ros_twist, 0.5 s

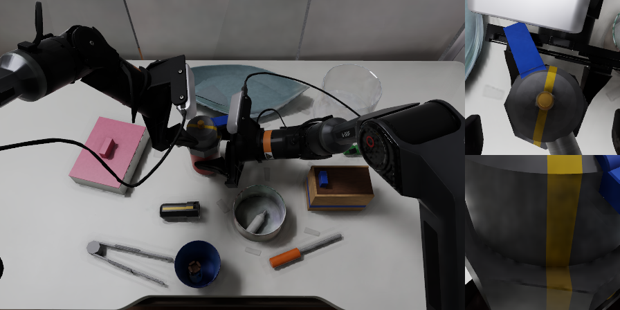R 366 32 57, 12 92 -37, 99 -12 1, 62. L 362 53 171, 9 -56 -82, -99 -14 -2, 79. Camera 0 -28 706, 48 0 -88, 1 -100 0

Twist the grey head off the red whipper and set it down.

right_twist: {linear: {x: 0.000, y: 0.000, z: 0.000}, angular: {x: 0.00, y: 0.00, z: 0.00}}
right_gripper: {position: 0.051}
left_twist: {linear: {x: 0.008, y: -0.030, z: -0.051}, angular: {x: 0.01, y: 0.01, z: 0.04}}
left_gripper: {position: 0.080}
